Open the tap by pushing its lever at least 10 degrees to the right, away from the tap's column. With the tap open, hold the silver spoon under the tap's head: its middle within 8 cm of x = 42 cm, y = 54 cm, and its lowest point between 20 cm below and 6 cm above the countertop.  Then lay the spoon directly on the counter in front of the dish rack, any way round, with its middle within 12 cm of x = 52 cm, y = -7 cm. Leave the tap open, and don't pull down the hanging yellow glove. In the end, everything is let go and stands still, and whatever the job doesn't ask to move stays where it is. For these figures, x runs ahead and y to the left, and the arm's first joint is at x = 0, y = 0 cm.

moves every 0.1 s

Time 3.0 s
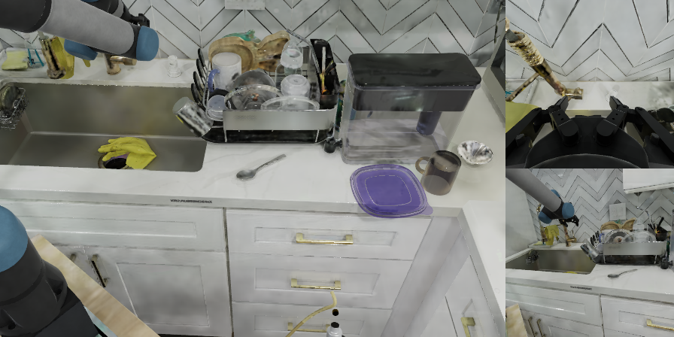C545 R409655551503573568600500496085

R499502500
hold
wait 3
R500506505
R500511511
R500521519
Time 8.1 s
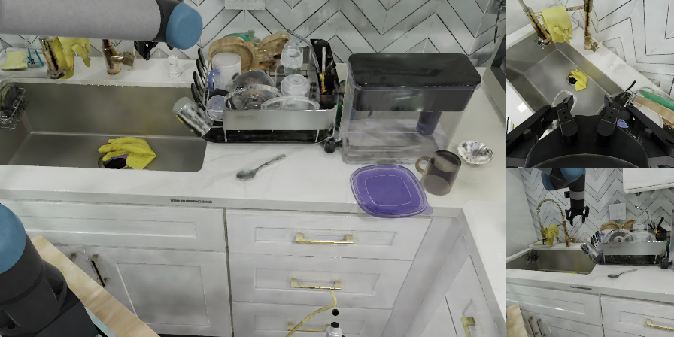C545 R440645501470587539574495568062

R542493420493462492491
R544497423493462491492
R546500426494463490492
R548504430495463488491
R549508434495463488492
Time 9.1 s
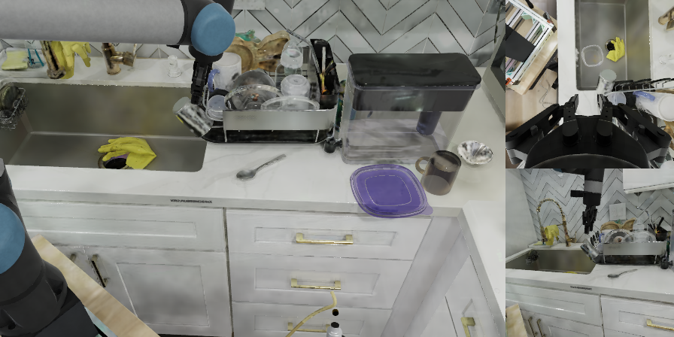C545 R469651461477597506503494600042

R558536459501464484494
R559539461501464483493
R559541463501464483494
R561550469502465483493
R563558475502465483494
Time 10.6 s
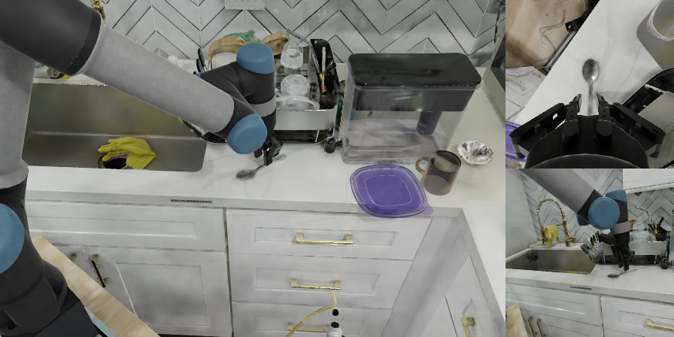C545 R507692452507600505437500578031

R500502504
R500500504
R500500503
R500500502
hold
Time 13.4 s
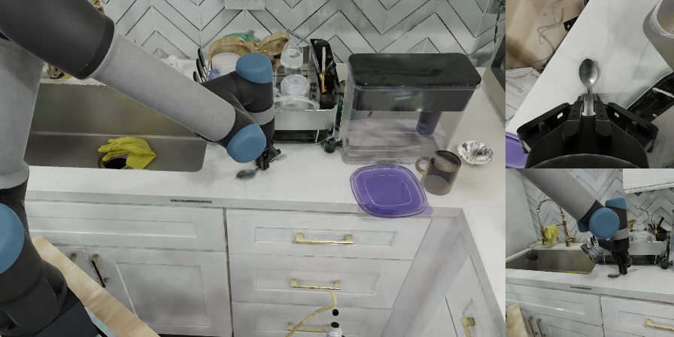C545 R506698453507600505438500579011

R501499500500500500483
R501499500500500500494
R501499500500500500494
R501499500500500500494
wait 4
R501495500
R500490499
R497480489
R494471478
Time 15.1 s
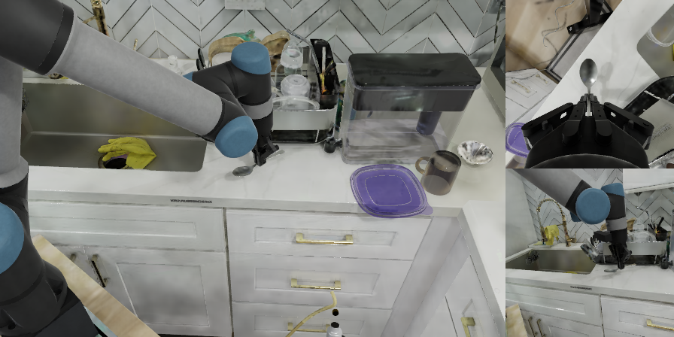C545 R504687444507600506438500579006

R496496495
R497499498
R497500499
hold
hold
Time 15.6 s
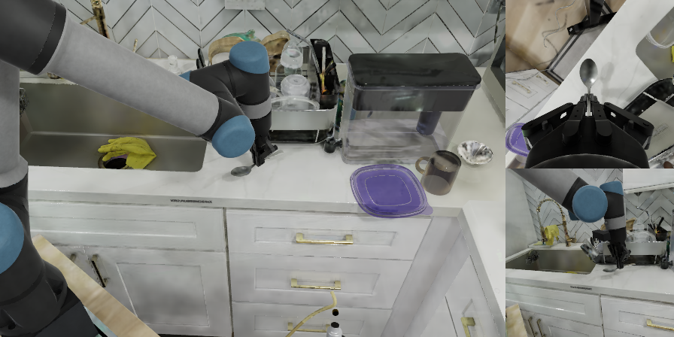C545 R504686443507600506438500579006

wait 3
R492499500500504501494
R483497500499508502494
R465494499499515503494
R449491498498520505494
R432489497497526507494
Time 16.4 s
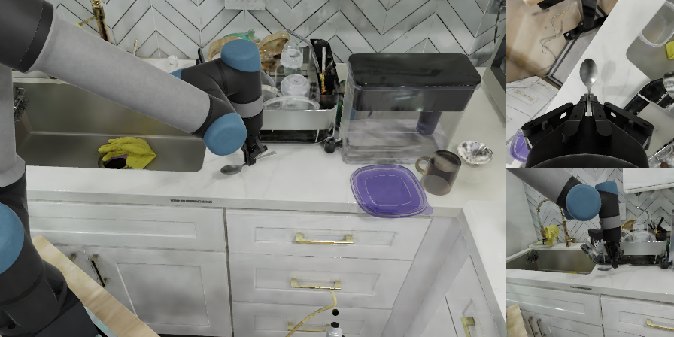C545 R497685443505600504447499585006

R420487497497531508494
R411487500497534509494
R406488503498536510494
R402491508498536511494
R400493513499536511494
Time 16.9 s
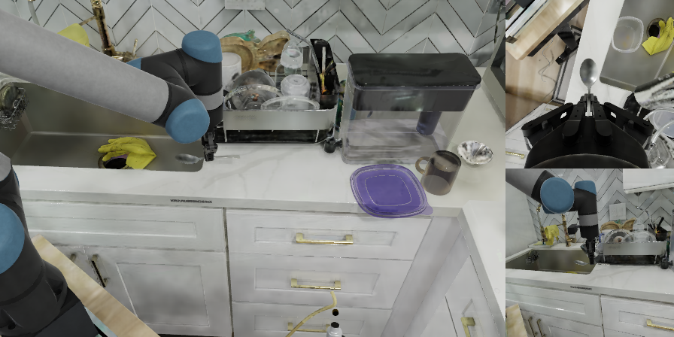C545 R471681443496600502480497598006

R398497519500536512494
R397499524500537512494
R396503532501536512494
R395506537502536513494
R396509544503535513494
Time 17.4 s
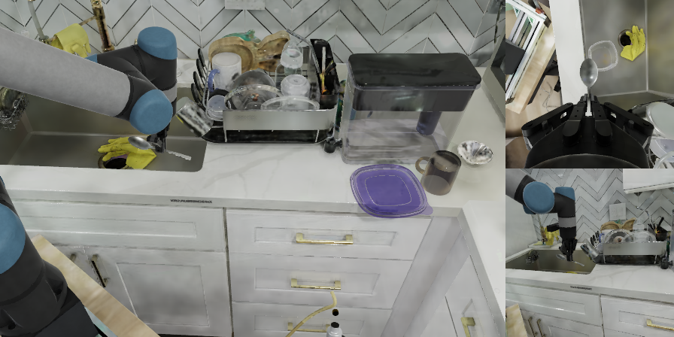C545 R440681452485599507518496598006

R397512548504534513494
R399514552505534512494
R400515555505533512494
R401517556506532512494
R401518557506532512494
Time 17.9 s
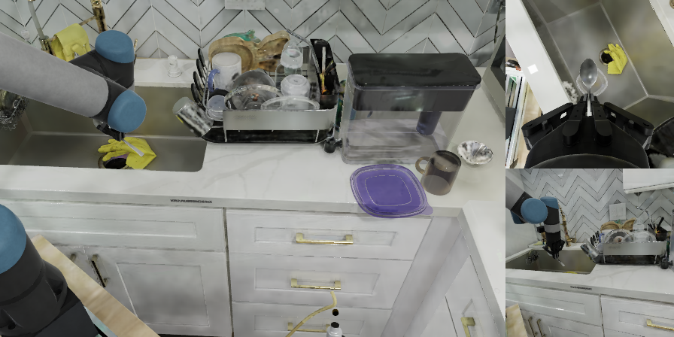C545 R413685466478596518549495587006

R403520560506531512494
R404521562505530511494
R409523567505528510494
R413525571504527509494
R422526573503524507494
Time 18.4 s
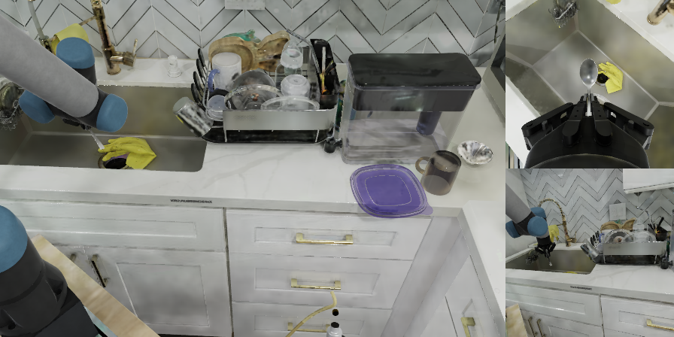C545 R383691487476592532576498565006

R430526574503521506494
R442525568502517504494
R452523563501514502494
R464519551501510501494
R473516542500508501494
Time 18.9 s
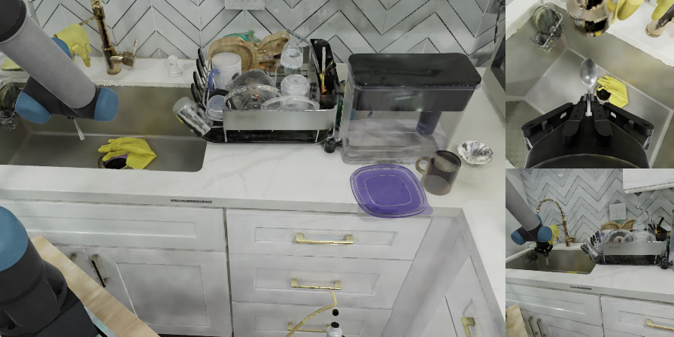C545 R367698507478590537586500550006

R482511528500505500494
R489507518500503500494
R494505510
R497503506
R498502503
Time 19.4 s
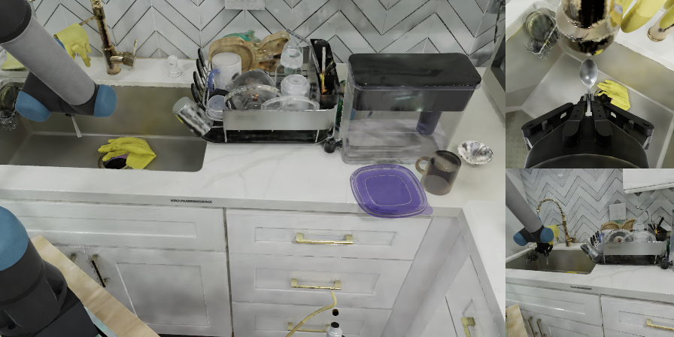C545 R364700512479590538588500547006

R499502502
R499501501
hold
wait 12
R505496491
R510493481500499500494
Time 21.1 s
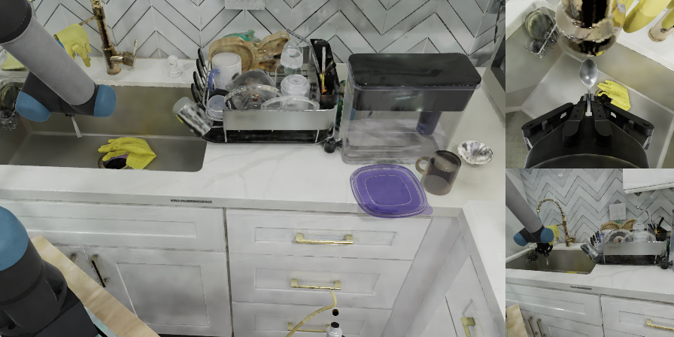C545 R364700512479590538588500548006

R522486464499497500494
R531480450499495499494
R545476436497493498494
R555472426496491496494
R566472422494489494494
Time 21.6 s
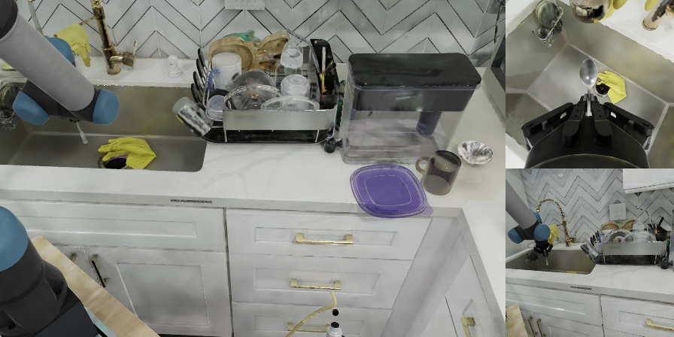C545 R374695497479591535585500553006

R574472421492487493494
R581475423491486491494
R586477426489484490494
R590478429488484489494
R593479431487483488494
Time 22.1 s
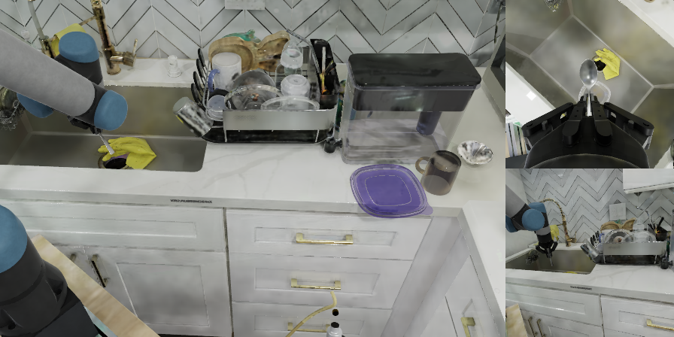C545 R398687474484596523576497565006

R595480434487483488494
R596480435487483487494
R599481439487483488494
R602482442488484488494
R605485448489485489494
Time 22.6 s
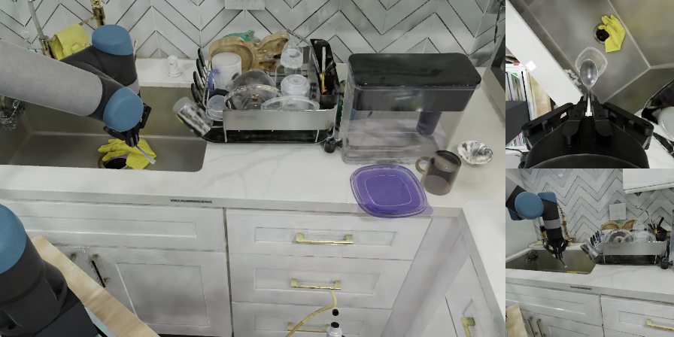C545 R427682456493599508563498578006

R608487453490485489494
R611492461491487490494
R613496468492488491494
R615502477494490493494
R616506484495491494494
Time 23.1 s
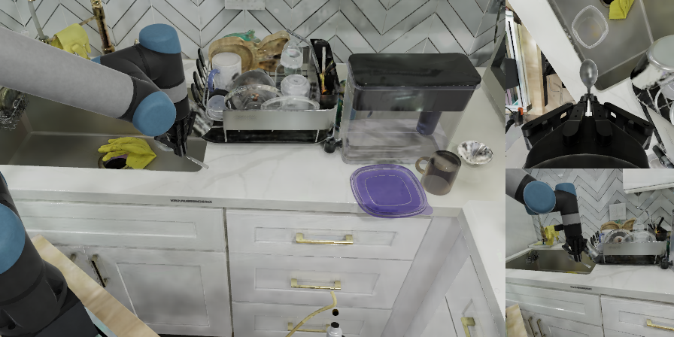C545 R460680445503600499552500586006

R611514490496492495494
R604521494497493496494
R584531497498495497494
R566540500499496498494
R545540501
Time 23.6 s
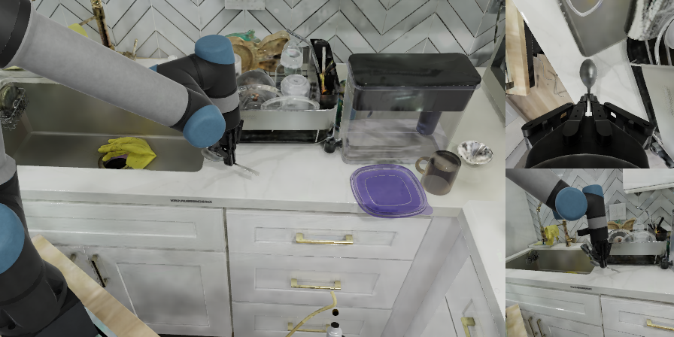C545 R488687443507600496545500589006

R529538502
R517530502
R510523501
R506515500
R504510500
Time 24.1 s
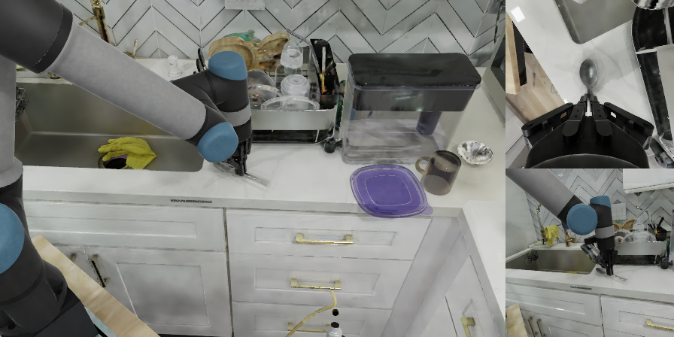C545 R493695444507600497544500590006

R503507500
R502505499
R502503499
R501503499
R501502499
R501502499
R501502499
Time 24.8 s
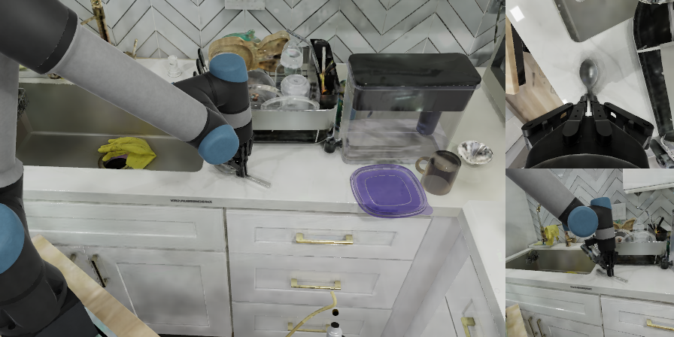C545 R493696444507600496544500590006

hold
hold
hold
hold
R500499500500500499524
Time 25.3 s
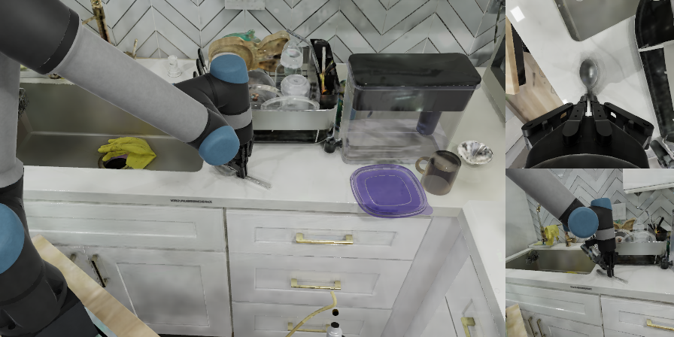C545 R493697443507600496545500589006

R500499500500500499524
R500499500500500499524
R499499500500500500524
R499499501500500500513
hold
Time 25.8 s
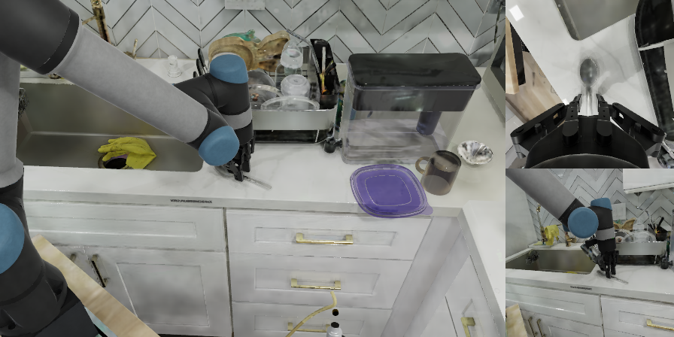C545 R494696443508600496545500589030

hold
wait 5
R500493500500500500505
R501485500500500500505
R501468496500500500518
R501453493500500500518
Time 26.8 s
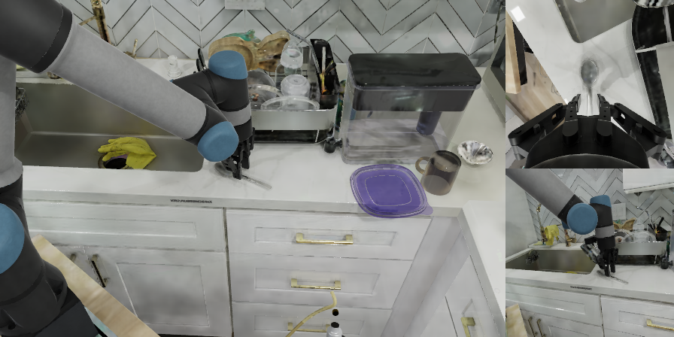C545 R493693443508600496545500589035

R501438488500500500526
R501428484500500500525
R501430483500500500519
R501434483500501500517
R501452487500501500506
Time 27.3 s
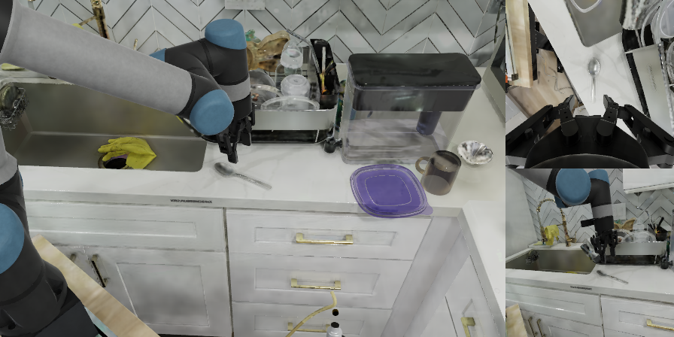C545 R493674439507600496545500590063

R502468491500501500505
R502482494
R502491496
R502495498
R503498498
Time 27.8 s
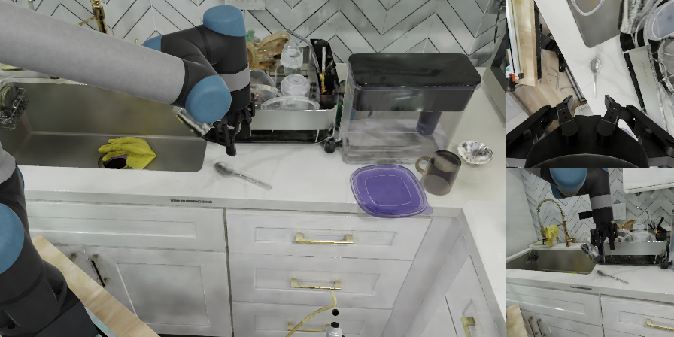C545 R492668438507600496545501589065

R503499499
R502500499
hold
hold
hold
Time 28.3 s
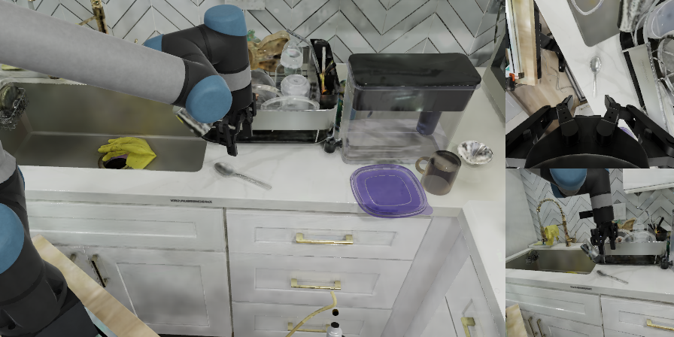C545 R493667437507600496545500589065

hold
hold
hold
hold
hold
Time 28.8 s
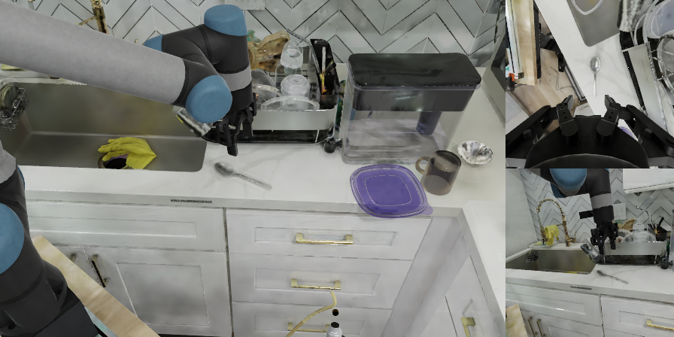C545 R493667437508600496545500589065

hold
hold
hold
hold
hold
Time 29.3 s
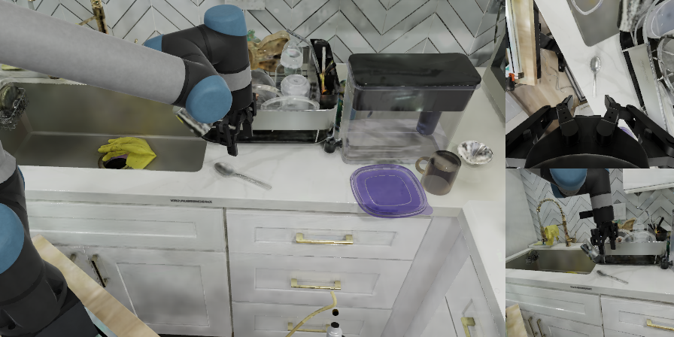C545 R493667437508600496545500589065

done
